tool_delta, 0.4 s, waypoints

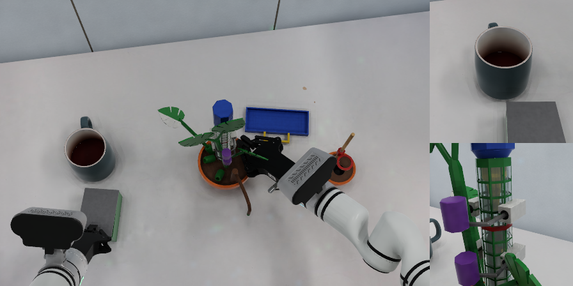R 53 965 367, -65 37 66, 71 0 70, 5. L -215 958 198, 4 83 55, 100 0 -7, 0. Camera 1030, 0 94 35, 100 0 0

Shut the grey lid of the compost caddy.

R500500500500500500495 L492500509500501500500
